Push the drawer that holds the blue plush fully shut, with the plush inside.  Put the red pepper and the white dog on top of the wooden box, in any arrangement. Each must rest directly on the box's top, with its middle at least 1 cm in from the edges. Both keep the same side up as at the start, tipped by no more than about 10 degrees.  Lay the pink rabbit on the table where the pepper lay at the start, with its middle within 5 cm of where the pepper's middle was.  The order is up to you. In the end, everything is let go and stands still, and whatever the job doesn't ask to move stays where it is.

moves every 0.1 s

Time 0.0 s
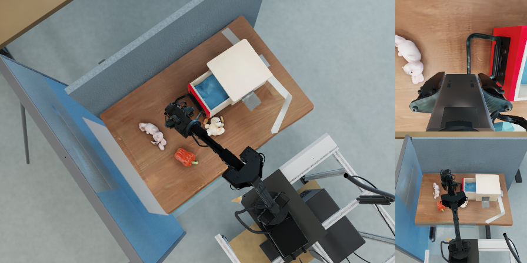C582 R493834312508600504416509446056

R498501501498500501460
R496500503498499502460
R494501503497499503460
R495501503496498502477
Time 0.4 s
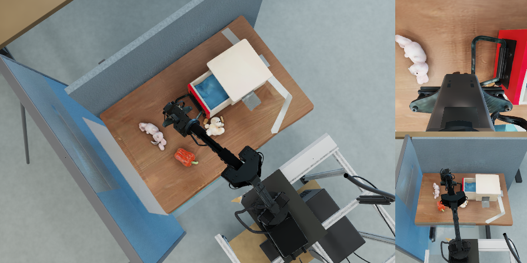C582 R490834312504600502417505445004

R496502504496498501493
R496502505496499502500
R500511505
R503519504
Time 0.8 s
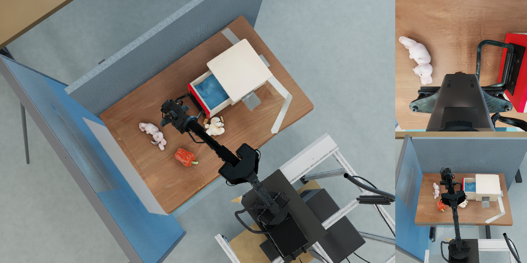C582 R488836313502600498418501443000

R506520505
R509518505
R517512510
R524506516
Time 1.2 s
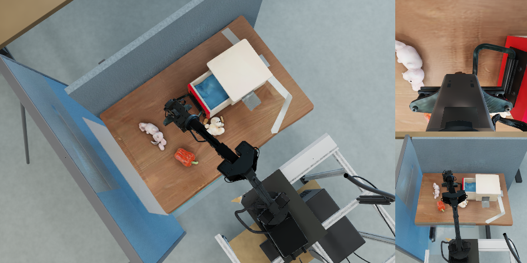C582 R491841315502600497418500442000

R531503522
R535501524
R528500520500503499500
R532500522501504499500
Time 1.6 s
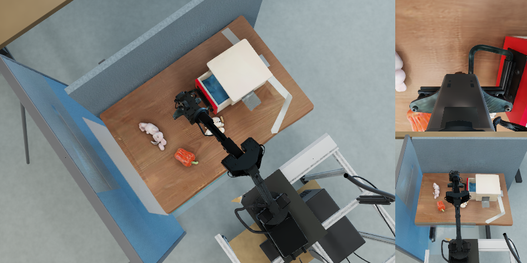C582 R498842320502600496419499442000

R536500524
R529501519
R528501518500503499500
R528501518
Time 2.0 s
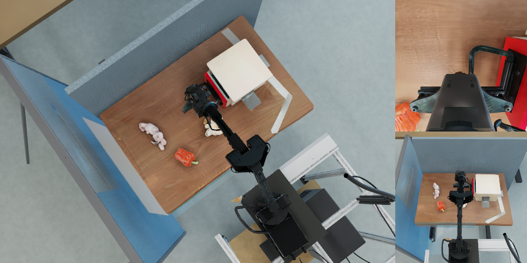C582 R505843325502600495419499442000

R527499517
R525498517
R520498513
R512498508
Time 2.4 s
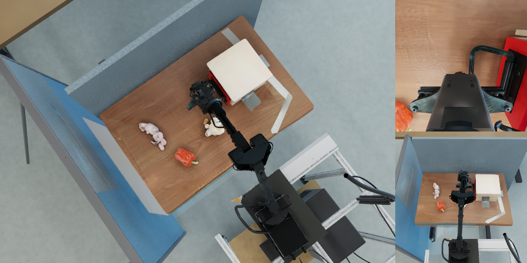C582 R508843327501600495419498441000

R509499505
R508499504501503499500
R507499503
R505498502
R502498502
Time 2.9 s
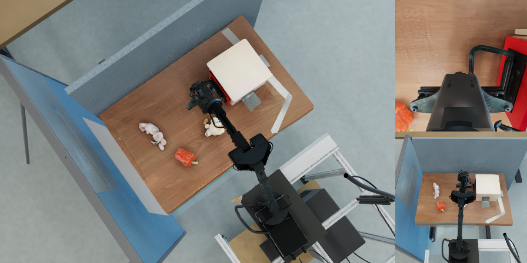C582 R508843327501600495418498443000

R501498501
R502499501
R502499502
R503499502
R503498502
R503498502
R503499502
R503499502
R503499502
R503499502
R503499502
R503498502
R503498502
R503499502
R502499502
R502499501
R503499502
R503498502
R503499501
R503499502
R503498502
R503499502
R503499502
R503499502
R503499502
R503499502
R493492492502496499500
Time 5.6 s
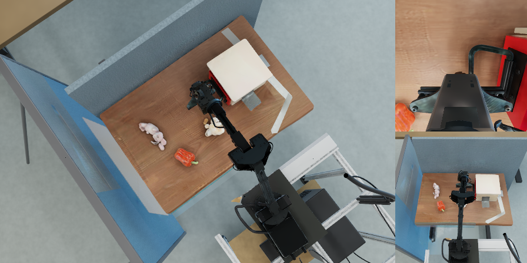C582 R508843327501600495417499444000

R483486483502494499500
R487491486501495499500
R489486479501492500540
R493483471500492499540
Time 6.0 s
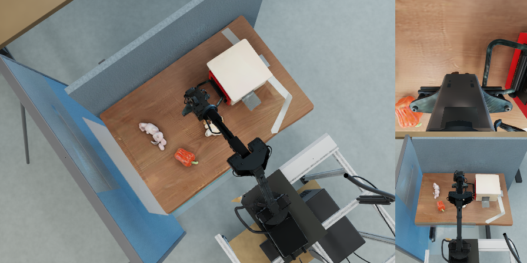C582 R504840320502600495420499440021

R493479467501491499540
R494483478502493500525
R494490475501493500512
R495494468501492499500
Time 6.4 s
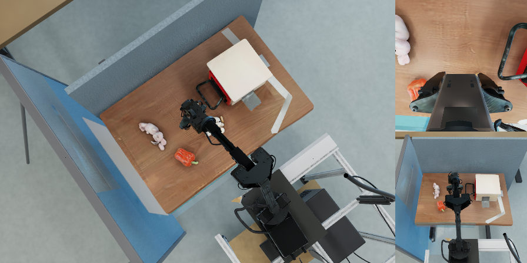C582 R502835310503600494425499433055

R492494463501490499500
R493493476502492500500
R493494476502493501500
R493496470502492500500
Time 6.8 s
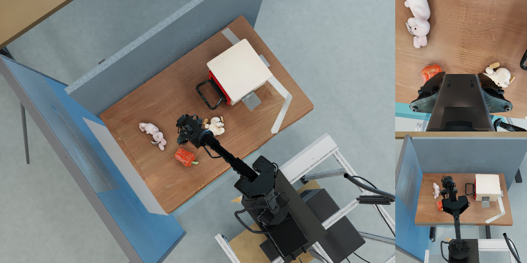C582 R499834299504600494431499427055

R492496467502491500500
R492496475502492501500
R494499481502493501500
R496503483502494500500
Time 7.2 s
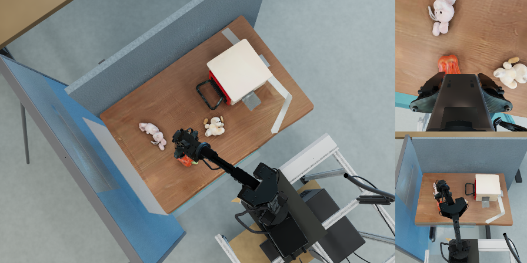C582 R497834289504600495437499422055

R497504485501495500500
R497502488502496500500
R498501490502497500500
R499501492501496500500
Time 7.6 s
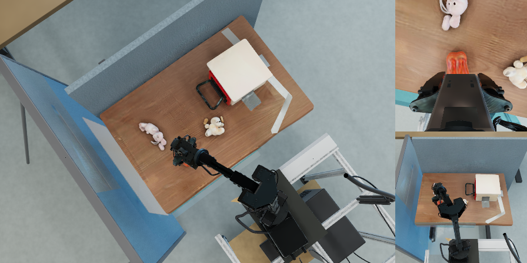C582 R495836285505600495440499420055

R499502493501496500500
R499501493501497501500
R499501494501497500500
R500499499
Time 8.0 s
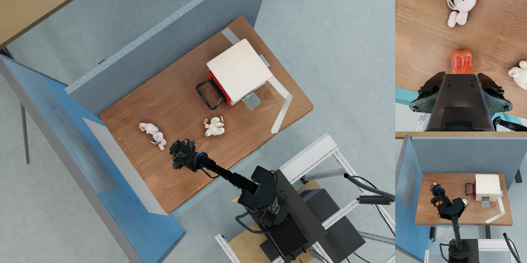C582 R495837283505600495442499419055

R502499502
R502499502
R502499503
R502499502
R502499502
R501499502
R502499502
R502499502
R501499501
R501499501
R501499501
R501499502
R501499502
R501499502
R502499502
R502499502
R501499501
hold
R501499501
R501499502
R501499502
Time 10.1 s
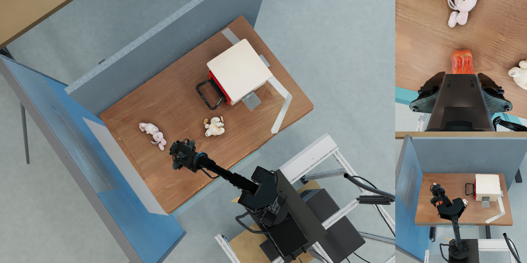C582 R495837283505600496442500419055

hold
hold
R501508501501501501500
R501515500
R502516499
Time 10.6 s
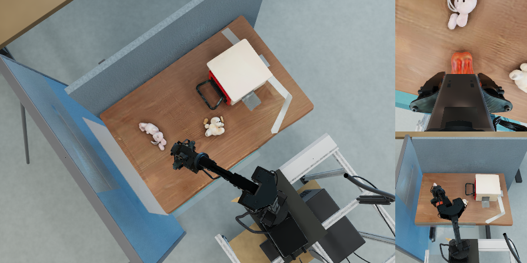C582 R495838283502600498442499418055

R502511500
R502510500
R502512500
R501512499
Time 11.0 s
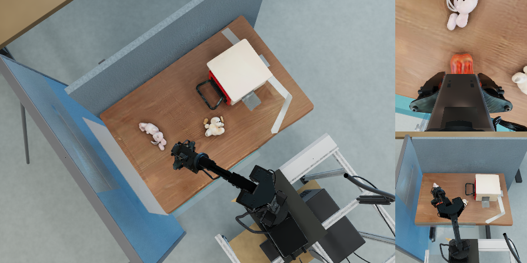C582 R494841283501600498442499419055

R502511499
R502511499
R502510499
R501508500
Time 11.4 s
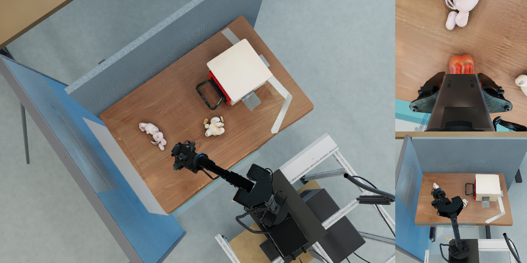C582 R495844283502600498442500419055

R501507500
R501506500499501498460
R501504499499500498460
R501503499500500499460
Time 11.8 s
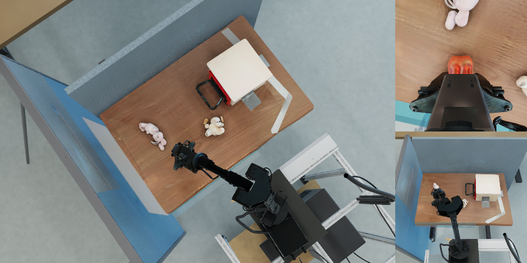C582 R495845283502600498442500419042

R501503500500500499460
R501502500499501499460
R501503500499501499460
R501503500
R501503499
R501503499
R501503499
R501503499
R501503499
R501503499
R501503499
R501503499
R501503499
R501503499
R501503499
R501503499
R501503499
R501503499
R501503499
R502503499
R501503499
R501503499
R501503499
R501503500
R501503499
R501503499
R501503499
R501503499
R503489501
R504474503
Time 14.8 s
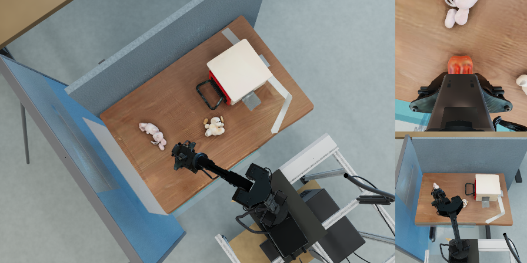C582 R496844282505600496442500419041

R511460514
R515450526
R519459532502502503490
R521472533502503502490
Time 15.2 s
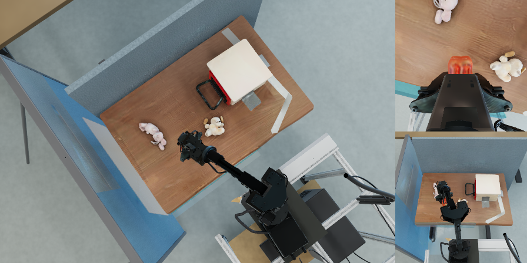C582 R502830290505600496444500417041

R522478531501503501490
R515485523501503501490
R516485523501503501490
R520483526
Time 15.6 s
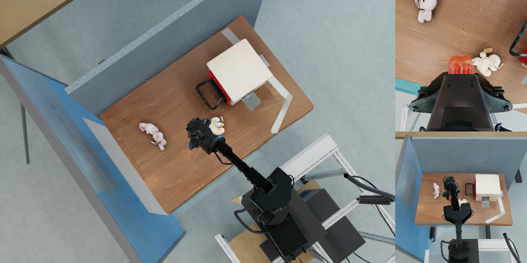C582 R508824298505600496444500417041

R523481530
R518486523500503501490
R517487523500503501490
R520485526
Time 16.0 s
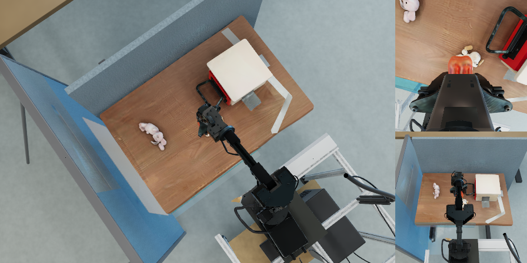C582 R515818307505600497444500417041

R524484530
R518489521500503500490
R519492522500503500490
R521493526
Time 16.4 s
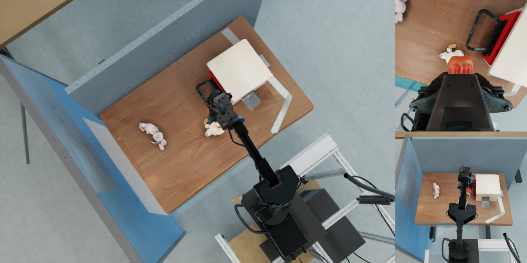C582 R521813316504600499444501417041

R526492531
R519495522
R520498522499503500490
R523498526
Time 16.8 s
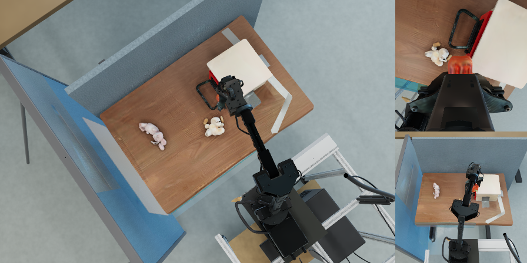C582 R529810325504600500444502417041

R527498531
R521499522
R521502522498503501490
R522503526
